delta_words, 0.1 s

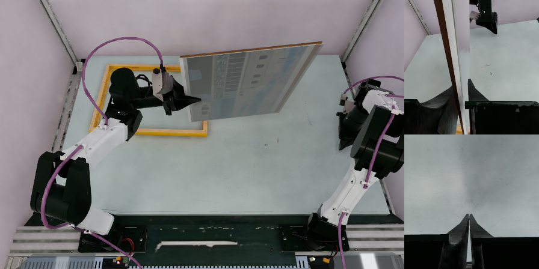R 476 918 489, 1 100 5, 98 0 -19, 0. L -25 655 505, 99 -4 10, 11 23 -97, 8. Camera 946, -1 86 50, 100 1 0

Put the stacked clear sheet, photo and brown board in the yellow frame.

R right 0 L left 5 up 7 near 2 tipaway 15 ccw 1 tipleft 3 close 8
